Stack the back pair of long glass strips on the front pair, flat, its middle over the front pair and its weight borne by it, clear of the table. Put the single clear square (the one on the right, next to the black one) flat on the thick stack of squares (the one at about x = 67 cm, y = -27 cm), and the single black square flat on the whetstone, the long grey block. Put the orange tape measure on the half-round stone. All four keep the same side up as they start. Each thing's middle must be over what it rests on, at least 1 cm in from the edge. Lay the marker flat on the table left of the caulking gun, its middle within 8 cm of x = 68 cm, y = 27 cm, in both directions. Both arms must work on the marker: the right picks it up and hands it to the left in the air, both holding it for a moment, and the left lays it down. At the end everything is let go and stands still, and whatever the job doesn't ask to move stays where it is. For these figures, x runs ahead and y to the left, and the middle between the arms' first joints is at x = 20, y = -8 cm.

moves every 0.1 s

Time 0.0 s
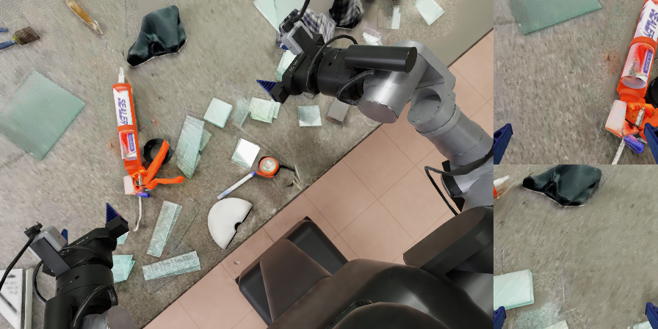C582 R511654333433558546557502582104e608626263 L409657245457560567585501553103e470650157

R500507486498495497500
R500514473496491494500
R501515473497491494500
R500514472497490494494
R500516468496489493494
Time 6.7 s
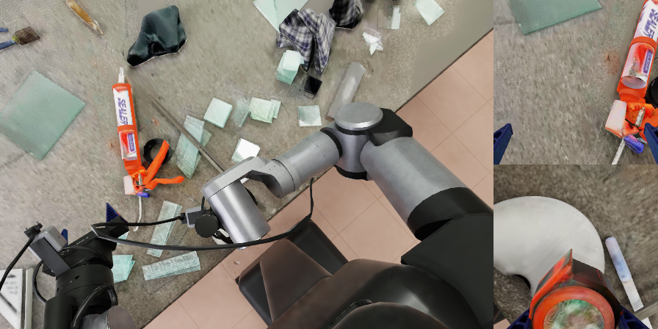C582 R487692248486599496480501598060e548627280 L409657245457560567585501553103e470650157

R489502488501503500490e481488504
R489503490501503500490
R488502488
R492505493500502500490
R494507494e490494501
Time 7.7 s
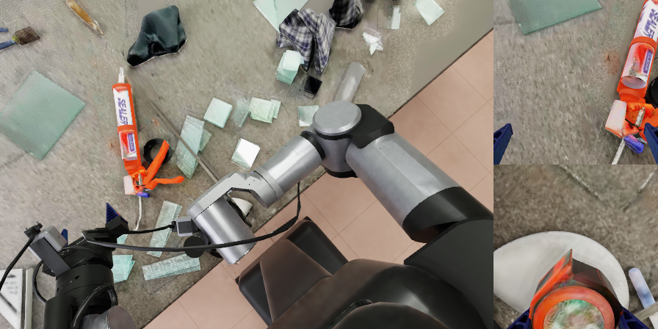C582 R481697243487599498485500599060e540624279 L409657245457560567585501553103e470650157

R499507498e497496502
R499504498e497495503
hold
hold
hold
hold
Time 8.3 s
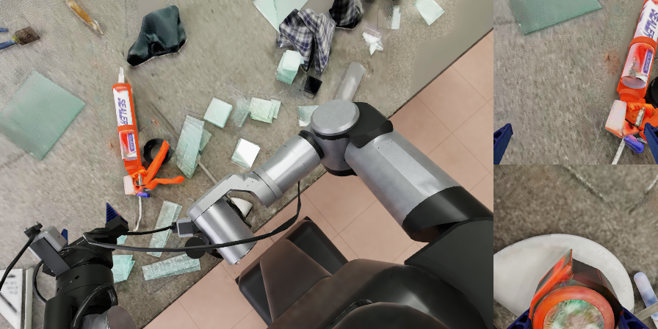C582 R481698242486599498485500599060e539623280 L409657245457560567585501553103e470650157

R500500500500500500517
R500500500500500500517
R500499500500500500520 Le486496487
R500498500500500500507 Le481495482
R501485501 L515504500499507501492
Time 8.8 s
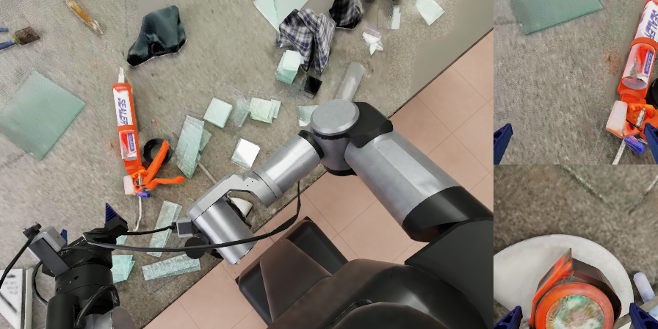C582 R481697242487599498485500599080e539622280 L410657245458560568585501552101e466648152

R501472501 L531507502500513500492
R498473501 L528507501500511500495e497495474
R503478507500499501500e500481514 L528507500500511500491e494493473
R508479514500498502500e508477520 L534508501500514500491
R507483514501498502500 L528507500500511500495
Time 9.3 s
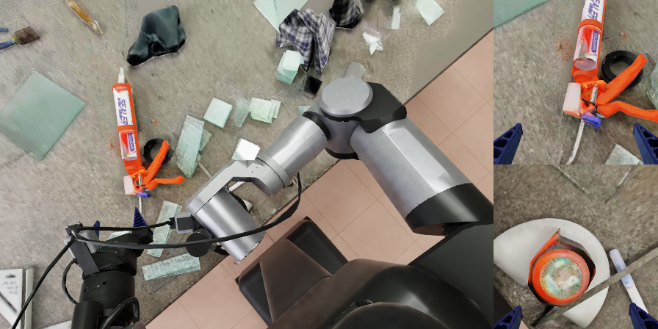C582 R483685246485599497484500599080e541615286 L425660246474560576595501532087e465646141

R509493516500496503489 L527506500501511500491
R513500523499493505489 L533507501501514500492
R512502518499495504494 L524507500500510500500
R511503516499494505486 L524506501500512500491
R512504520498490508487 L531507501500516500491e489491486
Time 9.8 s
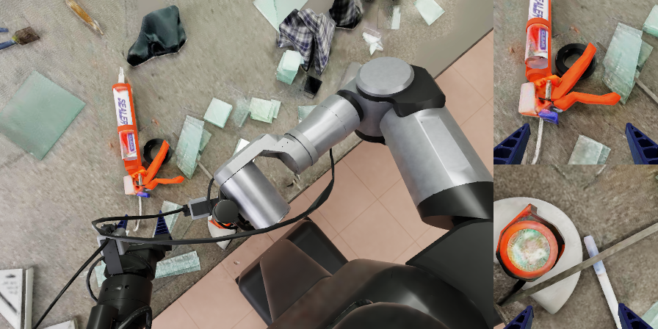C582 R488685256477597493472500596061e555611293 L440663247492559581600501509073e465644135

R515506524497489509479 L531509500500517500487
R514506521496488510485 L530509500500517500491
R513508518495488509479 L527508500500517499487
R512509516495489508486 L525507500500517499491
R507507511498494505492 L512504500500510500495
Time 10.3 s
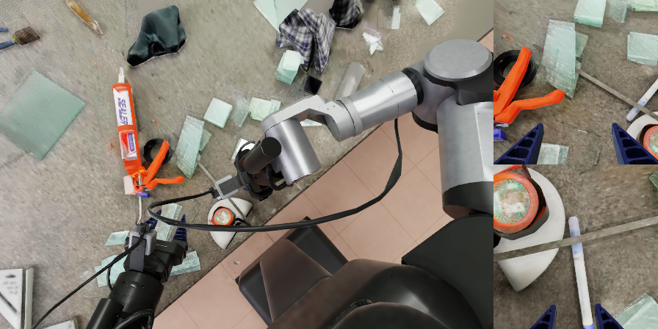C582 R494688266464591480452500588030e577605296 L454667247517558579598500479054e457639131

R506508509498495504500 L511504501500510500492
R504509507497493505500 L515504501500512500492
R506509509498496503500 L511503500500510500500
R505508504498497502500 L509502500500510500500
R504509503498497502500 L508503500500510500500
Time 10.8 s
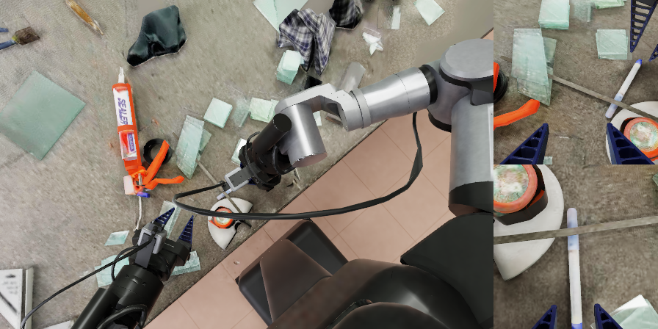C582 R495691268460587473444500583029e582604295 L461668247532558575592500460046e451637133

R504509503499498501500 L507503500500509500500
R503507502499498501500 L506503500500507500500
R502506500 L505502500500507500500
R502507501 L505502499499509500500
R501506499 L505503500499509500500
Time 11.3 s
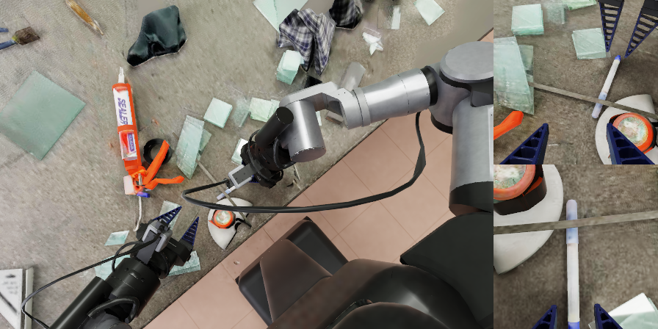C582 R496694269459587471442500582029e583605294 L464668247544557569585500447046e447636136

R501506499 L504502500500508500500
R501504499 L502502500500505500500
R501503499
R500501498
hold
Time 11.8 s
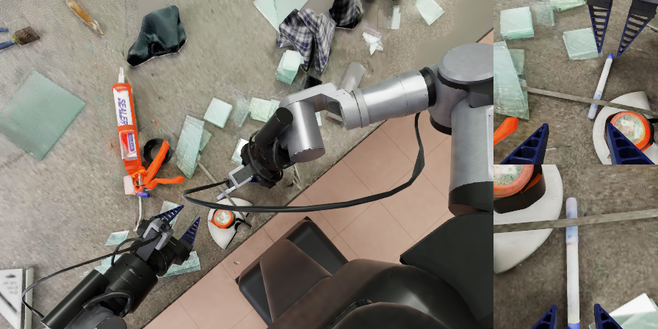C582 R496695269459587471442500582029e583606294 L465669247548557567581500442046e445636138

R500501498
R500501498
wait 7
R499511499
R497522498
R498523498
R500519500
R500512501
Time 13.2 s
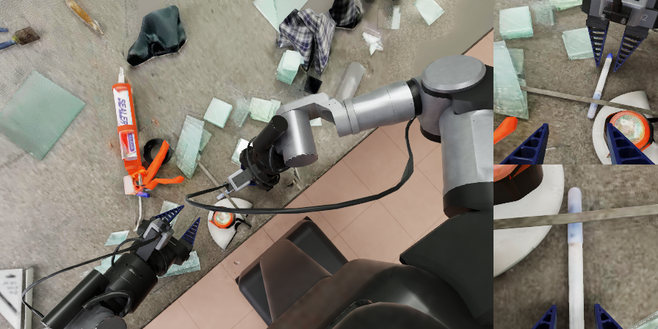C582 R495704268459587471442500581029e581611292 L465669247548557567581500442046e445636138

R500508501
R499503501500501500471
R500501501500501500471
R499500501500500500485
R499500501500500500491
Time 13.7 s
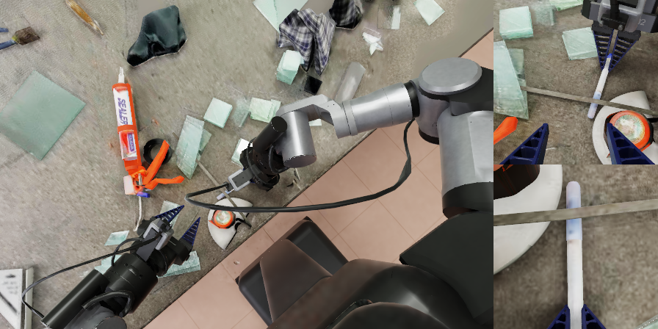C582 R495706268459587471443500582010e580611292 L465669247548557567581500442046e445636138

R500500501500500500491
R500500501500500500491
R496482501500498500491
R493463500500496500491
R481453502501491502491
R474455500501486501491
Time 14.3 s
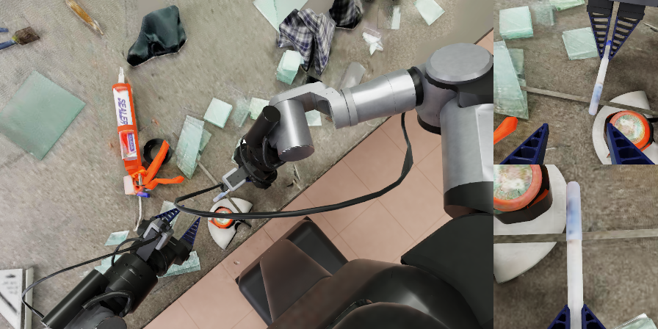C582 R492692267463587467435501576010e577606295 L465669247548557567581500442046e445636138

R470458501501485501491
R471461502500485501491e470493505
R475467502500487501491e473495503
R477471502500490502491
R487483502501495501491
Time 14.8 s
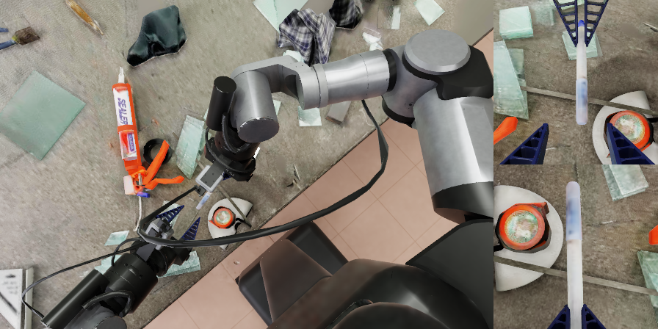C582 R480676267471586459419500559010e564602298 L465669247548557567581500442046e445636138

R494494502
hold
hold
hold
hold
L504505505500500500489
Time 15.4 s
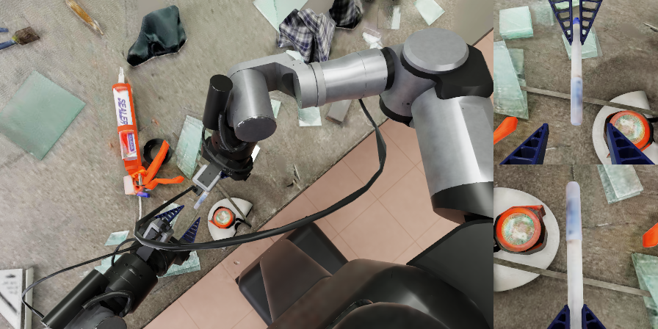C582 R479675267471587460419500558011e563601298 L465670248548558566581500442044e445636139

L507509510500500500489
L508509511500500499494
L506506509
L504505508
L504504507
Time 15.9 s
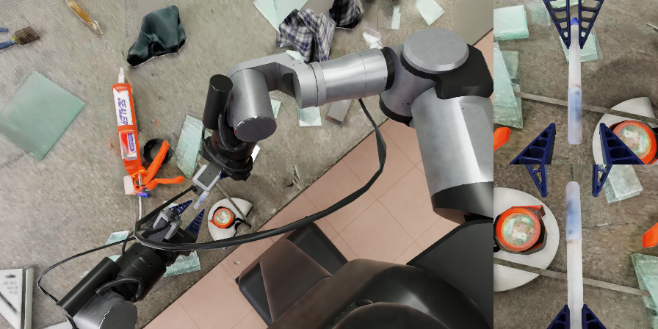C582 R479675267471587460419500558011e563601298 L468673252548558566581500441036e446638142

L503503506
L503503505
L503503505e497498501
L503503505e496498501
L502503504
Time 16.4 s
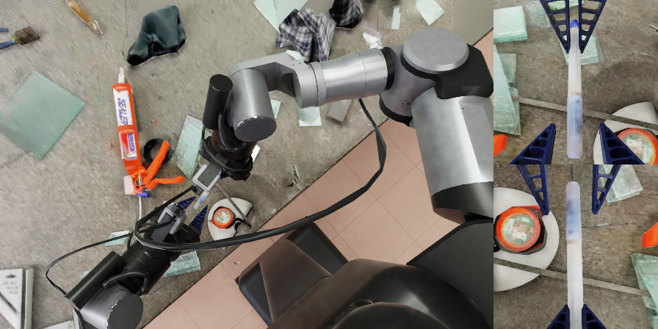C582 R479675267471587460419500558011e563601298 L469675254548558566581500441036e445638144

L501502503
L501500502501499500464
L500499501501499500464
L501499501500500500479
L501499501500500500491
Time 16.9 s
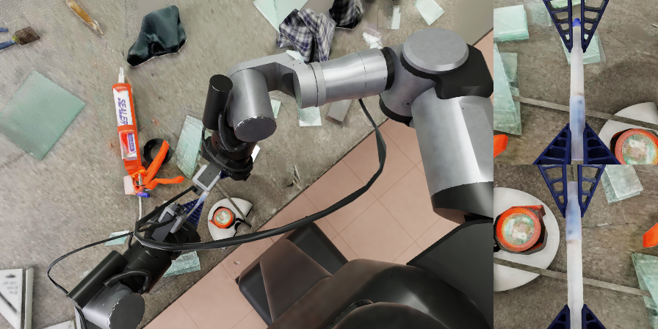C582 R479675267471587460419500558011e563601298 L469676254547558566581500442010e446638144

L501499501500500500491
L501499501500500500491
hold
hold
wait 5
R500499500500500500531
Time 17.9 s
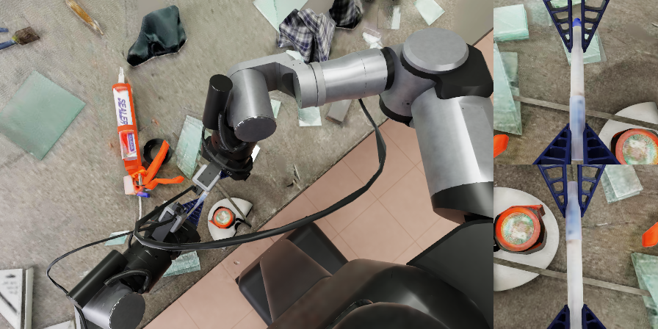C582 R479675267471587460419500558014e563601298 L469676254547558566581500442010e445638144

R500499500500500500531
R501497501500500500533
R502496502500500500514
R511494513500500500505 L485502495500496500491
R519492523 L471505490500493500491
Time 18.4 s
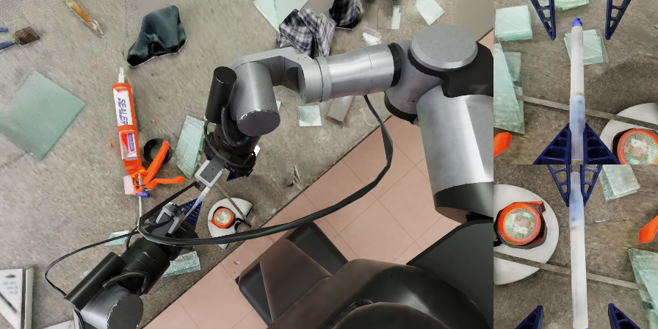C582 R482673271470586460418499558050e566599298 L466675253546557568583500444010e446638142

R521494527 L466507488500492500491
R521496525500502499500 L466507489500491500491
R524498526500504498500 L464506488499489500490e498491482
R525499527500504498500 L463506487499489500490e498490482
R517500517e515503497 L477505491500493501490
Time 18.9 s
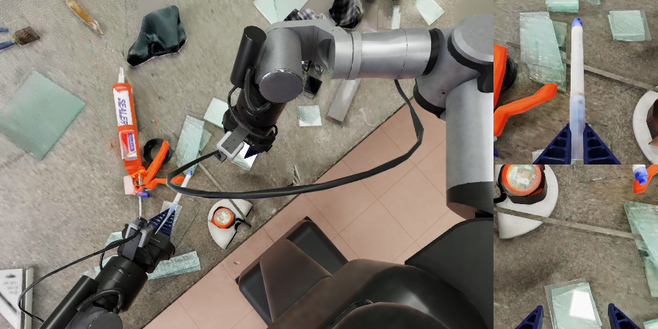C582 R492671284470587461421500561050e576595299 L450678248534557575591500458010e446634134

R517502515500503499500e516505496 L476506491500492501490
R520504518501505500500 L469505490500490500490
R526504523501506499500 L463506488499488500490
R517502513500503499500 L476505491499492501490
R516503514500505499500 L476505491499492501490
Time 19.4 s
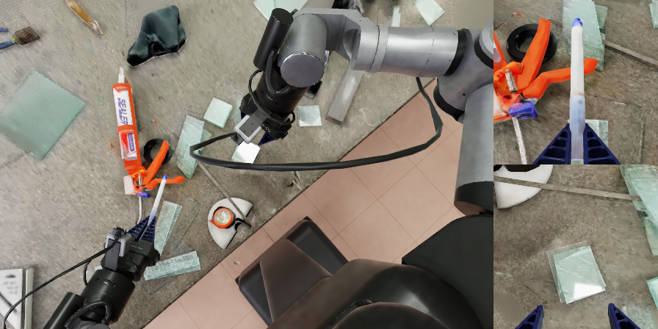C582 R501672292468588464425500567050e584595297 L437680244522557579596500473010e448633129

R520504518501506499500 L468505489500490500490e500494490
R525505522501508498500e518500494 L462507487500488500490e501494490
R515503512500505499500e511504495 L476506490499492500490
R515503513501506498500 L477505491499492500490
R519503517501508498500 L469505489499489501490
